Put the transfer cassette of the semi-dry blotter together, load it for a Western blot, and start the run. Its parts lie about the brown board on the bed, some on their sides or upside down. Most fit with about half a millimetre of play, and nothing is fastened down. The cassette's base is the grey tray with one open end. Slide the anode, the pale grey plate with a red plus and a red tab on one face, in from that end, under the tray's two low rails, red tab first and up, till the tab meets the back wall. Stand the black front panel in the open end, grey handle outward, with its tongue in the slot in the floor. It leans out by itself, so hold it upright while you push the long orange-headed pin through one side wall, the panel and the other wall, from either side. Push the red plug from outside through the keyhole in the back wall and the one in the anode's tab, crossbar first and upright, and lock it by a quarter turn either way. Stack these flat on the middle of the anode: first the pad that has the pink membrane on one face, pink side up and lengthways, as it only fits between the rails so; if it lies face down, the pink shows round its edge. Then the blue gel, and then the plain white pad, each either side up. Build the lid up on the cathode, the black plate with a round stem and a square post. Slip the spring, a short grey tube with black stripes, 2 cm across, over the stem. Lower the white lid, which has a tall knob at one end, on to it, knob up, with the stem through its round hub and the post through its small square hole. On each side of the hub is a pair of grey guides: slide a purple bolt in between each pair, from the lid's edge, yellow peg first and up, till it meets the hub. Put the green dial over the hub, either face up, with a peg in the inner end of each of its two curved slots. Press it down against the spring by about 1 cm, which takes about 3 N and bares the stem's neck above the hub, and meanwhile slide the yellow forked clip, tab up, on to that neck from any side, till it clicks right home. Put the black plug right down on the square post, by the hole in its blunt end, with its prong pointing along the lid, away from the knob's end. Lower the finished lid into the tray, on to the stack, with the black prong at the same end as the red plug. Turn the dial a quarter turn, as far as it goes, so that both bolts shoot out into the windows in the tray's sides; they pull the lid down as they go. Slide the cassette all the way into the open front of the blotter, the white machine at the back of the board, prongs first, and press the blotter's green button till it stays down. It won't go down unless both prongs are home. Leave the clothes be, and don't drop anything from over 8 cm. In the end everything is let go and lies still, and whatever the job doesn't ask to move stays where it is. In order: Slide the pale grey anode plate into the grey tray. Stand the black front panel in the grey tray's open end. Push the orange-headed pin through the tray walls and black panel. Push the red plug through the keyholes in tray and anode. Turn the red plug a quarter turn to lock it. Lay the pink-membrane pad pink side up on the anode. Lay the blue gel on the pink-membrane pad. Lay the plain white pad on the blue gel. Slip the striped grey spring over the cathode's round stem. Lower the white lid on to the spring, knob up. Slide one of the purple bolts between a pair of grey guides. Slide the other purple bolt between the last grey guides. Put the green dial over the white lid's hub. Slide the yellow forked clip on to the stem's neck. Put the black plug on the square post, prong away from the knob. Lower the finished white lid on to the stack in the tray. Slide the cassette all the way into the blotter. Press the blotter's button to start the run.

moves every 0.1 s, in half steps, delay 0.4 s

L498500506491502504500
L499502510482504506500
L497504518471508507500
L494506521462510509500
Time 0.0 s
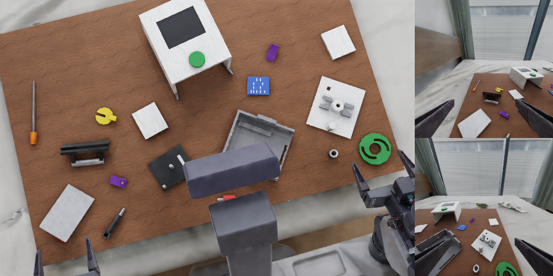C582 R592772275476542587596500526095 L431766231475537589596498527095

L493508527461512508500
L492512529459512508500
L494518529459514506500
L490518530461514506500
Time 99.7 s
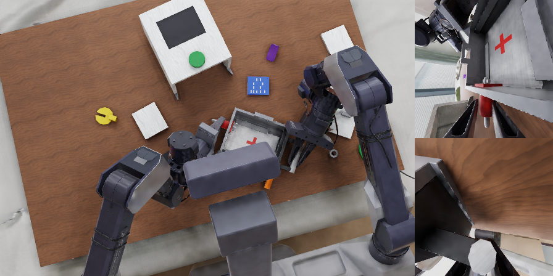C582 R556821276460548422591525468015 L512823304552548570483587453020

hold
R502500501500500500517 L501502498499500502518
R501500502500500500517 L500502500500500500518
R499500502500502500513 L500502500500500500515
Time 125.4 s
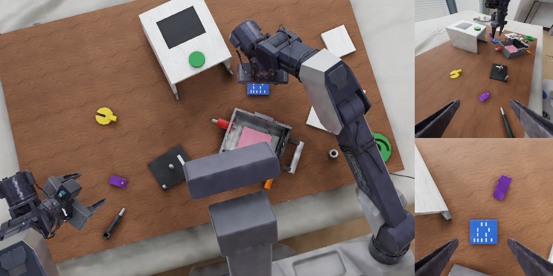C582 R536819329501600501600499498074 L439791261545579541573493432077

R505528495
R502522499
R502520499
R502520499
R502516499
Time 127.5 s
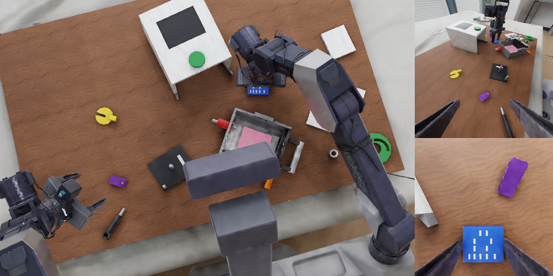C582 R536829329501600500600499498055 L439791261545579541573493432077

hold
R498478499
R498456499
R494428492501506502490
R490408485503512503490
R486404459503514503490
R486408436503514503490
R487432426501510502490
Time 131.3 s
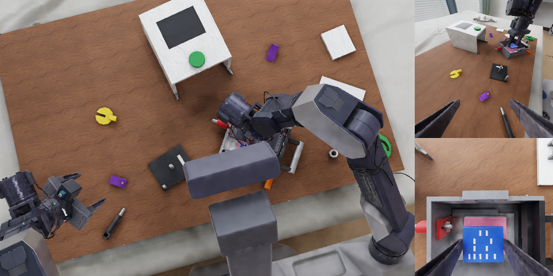C582 R531820291500600500594500466055 L439791261545579541573493432077

R502512499
R502506499
hold
hold
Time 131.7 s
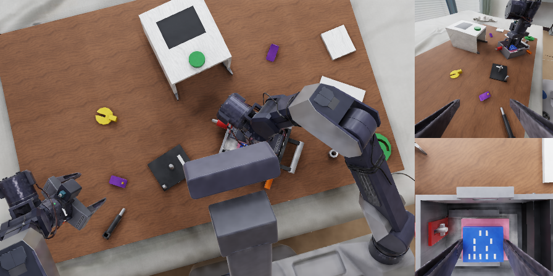C582 R532823291500600500594500466055 L439791261545579541573493432077

hold
R500498500500500500517
R498496501502500501517
R498496501502500501514
hold
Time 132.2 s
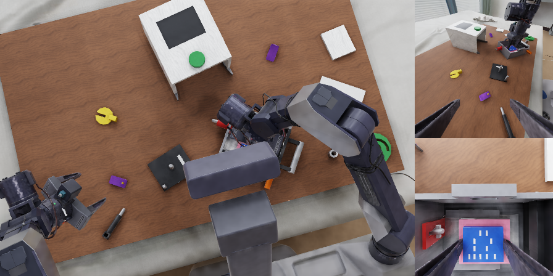C582 R532824291500600500594500466055 L439791261545579541573493432077

R500476500
R500456500
R509432519505514497523
R519418538509528496523
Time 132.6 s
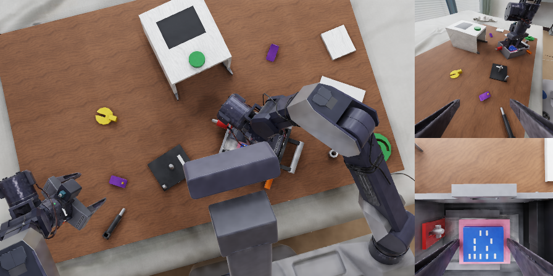C582 R532824291500600500594500466071 L439791261545579541573493432077

R530430551509526498512
R536450557509522498500
R544462561507522496500
R530474541505514497500
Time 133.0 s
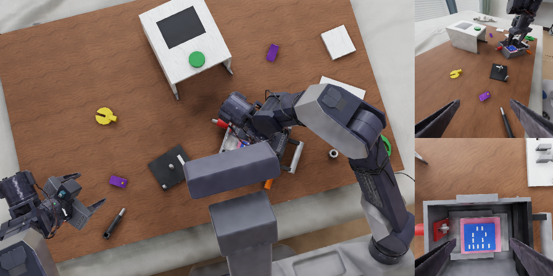C582 R534816291503600500592497460086 L439791261545579541573493432077

R532480544504514499500
R538482552504514499500
R547482564505516497500
R532486544503512497500
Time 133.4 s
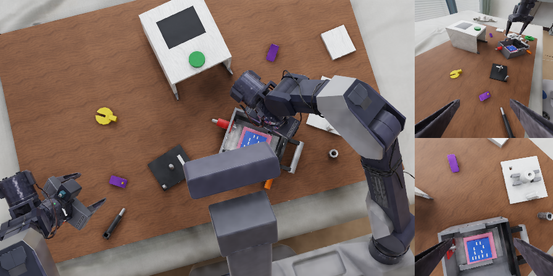C582 R541807301506600504585497448093 L439791261545579541573493432077

R534492542503512497500
R540494550503512497500
R551494563505516497500
R534498544502512499500
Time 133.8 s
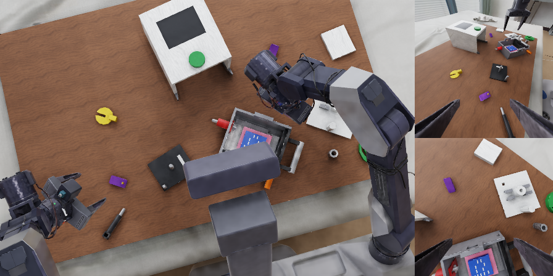C582 R548804311508600505580497440093 L439791261545579541573493432077

R534502542503510497500
R541504548503510497500
R552504560503516497500
R536502543503512497500
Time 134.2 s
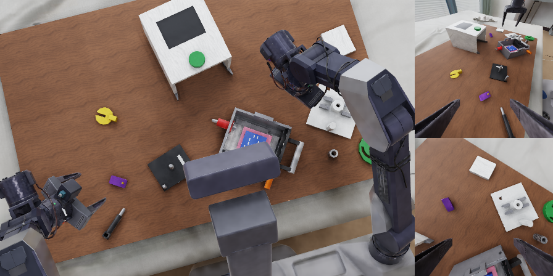C582 R556803320510599507575497434093 L439791261545579541573493432077

R534506542503510497500
R541510548501512496500
R552514562503516497500
R536512543503510497500
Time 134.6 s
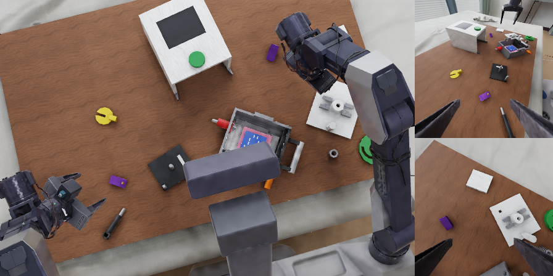C582 R564803330513599508568497427093 L439791261545579541573493432077

R535516538501512496500
R539520546503514497500
R551526557503518495500
R536522537501512496500
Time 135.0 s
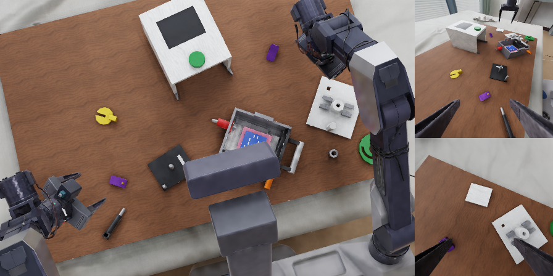C582 R572804340515598509563498422093 L439791261545579541573493432077

R530530533501514496500
R529534533503516497500
R530534533503514497500
R526530526501512496500
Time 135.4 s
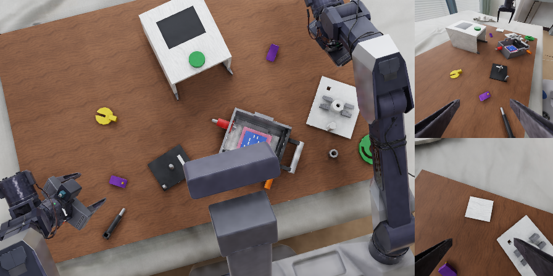C582 R578807348518598510556498417093 L439791261545579541573493432077

R521524520501510496500
R511516511501506498500
R509516506501506498500
R507516506502506499500
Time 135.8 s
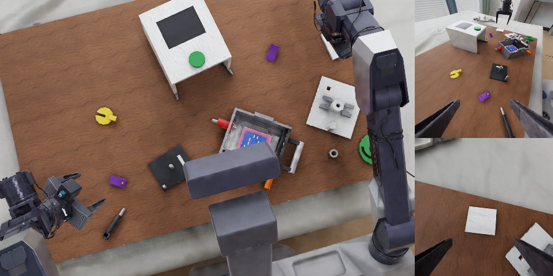C582 R583812354520597510549499413093 L439791261545579541573493432077

R507516506502506499500
R507516504501506498500
R507516504501506496500
R507516506503506497500
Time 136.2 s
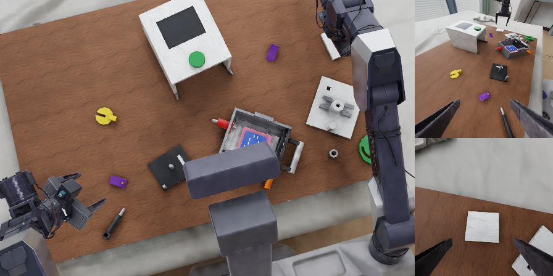C582 R585815356522597510545499411093 L439791261545579541573493432077

R505512505
R503506503
R502504501
hold
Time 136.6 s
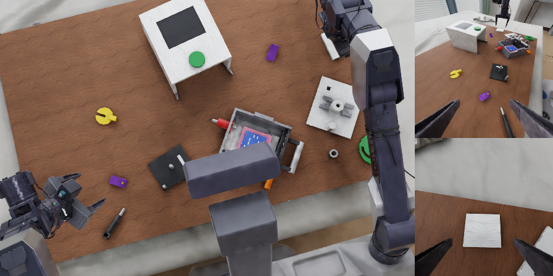C582 R586818357523597510541499409093 L439791261545579541573493432077

hold
hold
hold
R506514500500502500500
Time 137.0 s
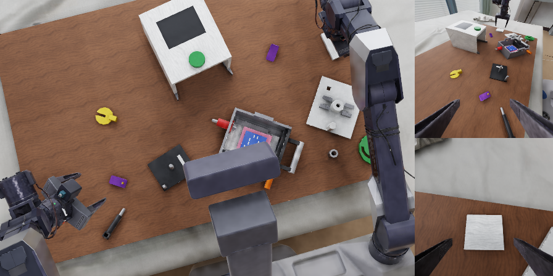C582 R587819357523597510541500409093 L439791261545579541573493432077

R510526501
R511526499
R509524498
R506520502
R504518501
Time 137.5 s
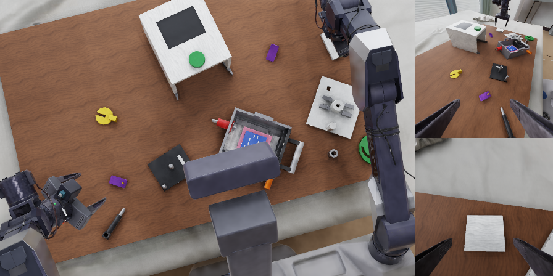C582 R587821358524597511540501408093 L439791261545579541573493432077

R504518499
R502514499
R504514499
R504514501
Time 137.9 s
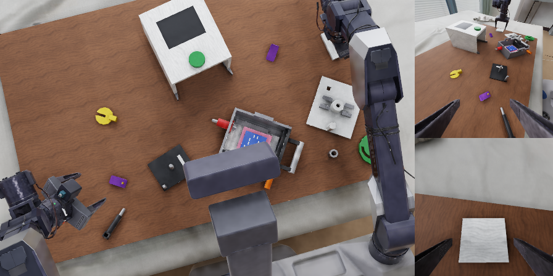C582 R589825358524596511539500408093 L439791261545579541573493432077

R504514501
R502508499
hold
hold
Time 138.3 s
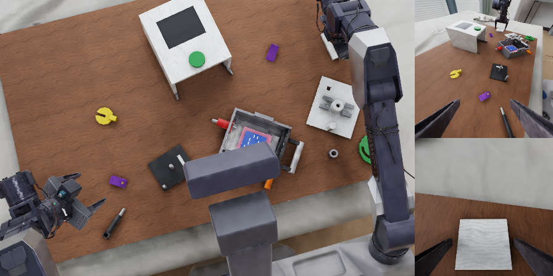C582 R590828358524596511539500408093 L439791261545579541573493432077

hold
R500500500498500499460
R500500500498500499460
R499500502500500500460
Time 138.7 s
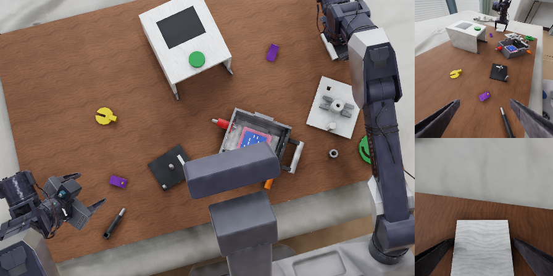C582 R590829358524596510539500408093 L439791261545579541573493432077

R500500500500500500460
R500500500500500500460
R500500500500500500460
hold
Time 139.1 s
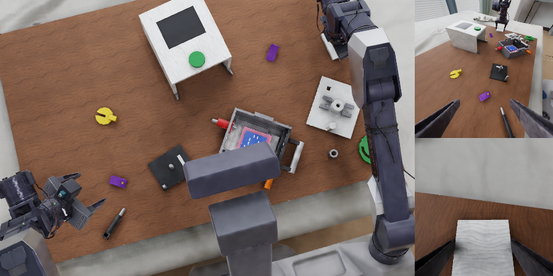C582 R590829358524596510539499408076 L439791261545579541573493432077

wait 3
R498478499
R498456501
R486432490502486501490
R474418483504474501490
R452416454504472501490
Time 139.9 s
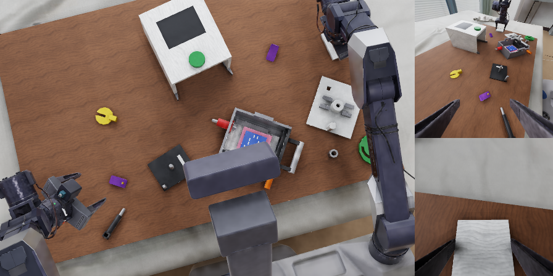C582 R590829358524597509539499408076 L439791261545579541573493432077

R437422442504474501490
R437438435501478502490
R445452444503482503490
R450464447504484501490
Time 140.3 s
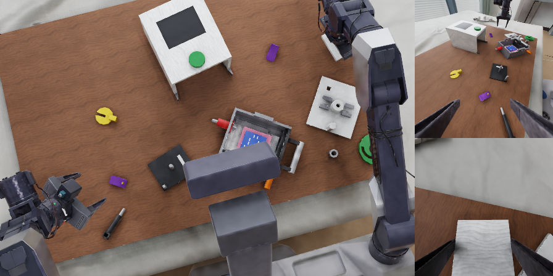C582 R586817353523597512551498414076 L439791261545579541573493432077

R451472445502484501490
R447474444501484502490
R449478445501486502490
R449480445502486501490
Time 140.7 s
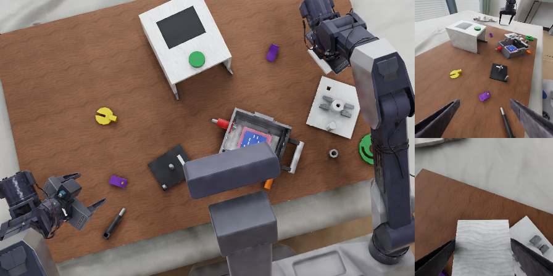C582 R577809342521597515561499420076 L439791261545579541573493432077

R449484443502486501490
R447486442499486502490
R448488440499486502490
R448492440500486500490
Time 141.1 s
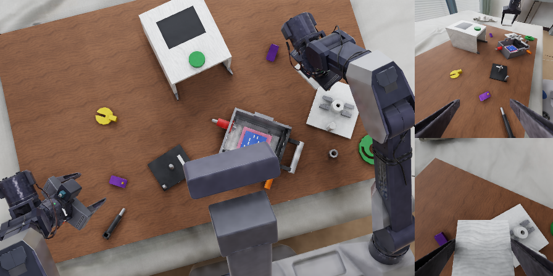C582 R567805332520597517568499427076 L439791261545579541573493432077

R448494440500484500490
R447500442499484502490
R448502440499484502490
R450504439500484500490
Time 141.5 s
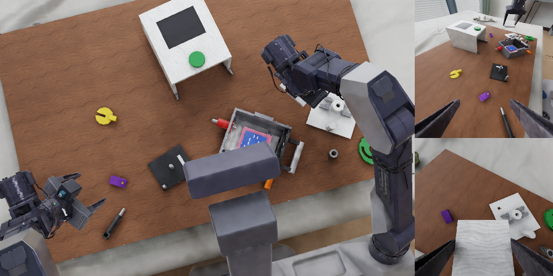C582 R558803321518597519574499433076 L439791261545579541573493432077

R448510438500484500490
R448516438500482500490
R450520441500480500490
R458526447498480499490
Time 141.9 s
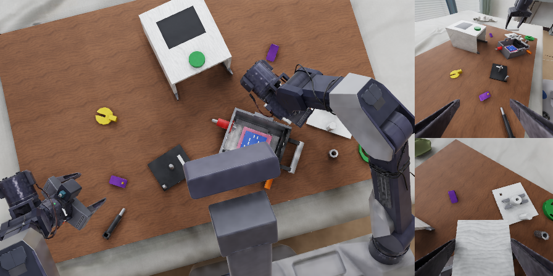C582 R548803310516597521581500441076 L439791261545579541573493432077

R466530458498482499490
R476528467501486498490
R481524472501488498490
R483520477499488498490
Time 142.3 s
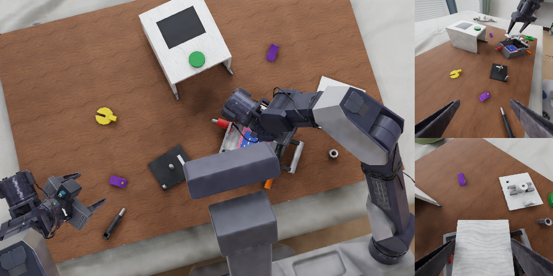C582 R537806298512597523588501452076 L439791261545579541573493432077

R490518485501490498490
R494518490500492500490
R498516493500494500490
R498516493500496500490
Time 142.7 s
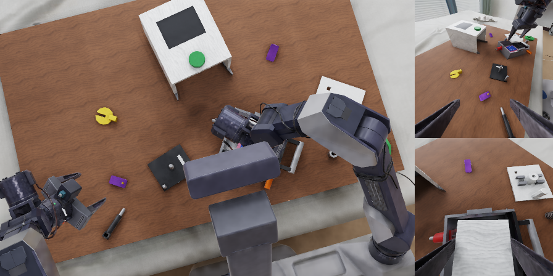C582 R533811293511597523591500459076 L439791261545579541573493432077

R498516493498494499490
R500516494499494498490
R499512496
R501506498
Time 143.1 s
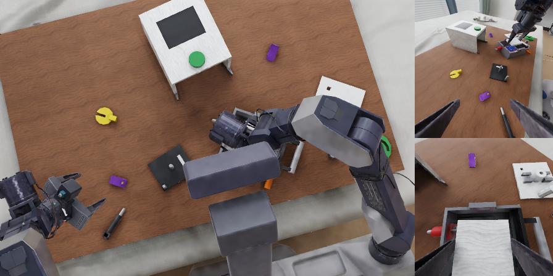C582 R532813292509597524593500463076 L439791261545579541573493432077

hold
hold
hold
R502506499
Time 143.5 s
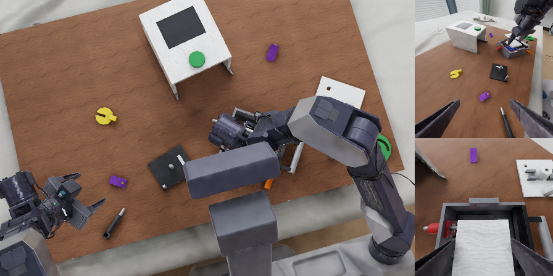C582 R532816291509597524594499466076 L439791261545579541573493432077

R504510499502500501490
R504516499
R502520499
R502520499
R503518497
R501516498
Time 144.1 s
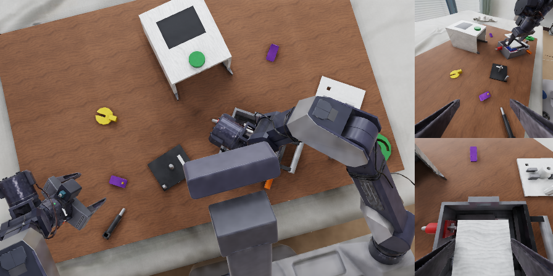C582 R532817291509597524594500466076 L439791261545579541573493432077

R501516498
R502516499
R502510499
R502504501
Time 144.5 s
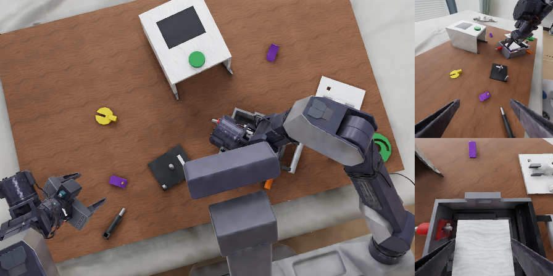C582 R532820291509596525594500466076 L439791261545579541573493432077

hold
hold
R499500502499500502517
R499498502499500502517
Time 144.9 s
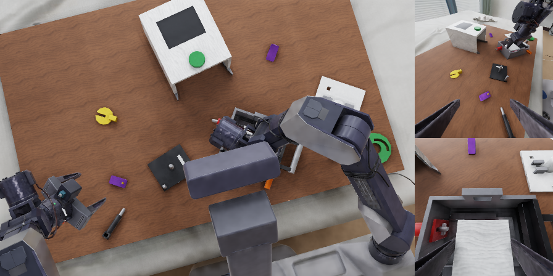C582 R532822291509596525594500466076 L439791261545579541573493432077

R499498502500500500514
hold
R497478495
R496456491
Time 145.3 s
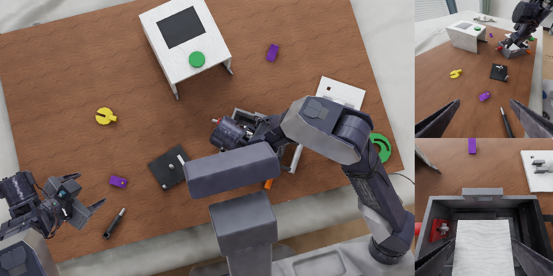C582 R532822291509596525594500466090 L439791261545579541573493432077

R515436492490504508460
R537428493478506513460
R562440502480508511461
R573460505487508511480
